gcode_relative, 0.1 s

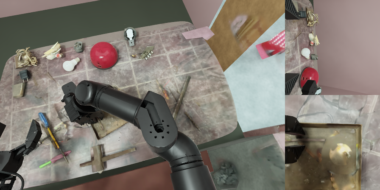R 474 25 21, 1 0 -100, 30 -95 1, 24. L 481 228 246, 95 -16 -26, -16 -99 2, 108. Camera 275 -156 774, 33 -8 -94, -24 -97 0

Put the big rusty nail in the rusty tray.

T1 G91 G1 X0.3 Y-0.4 Z0.1 A0.0 B0.0 C0.0 S24.9
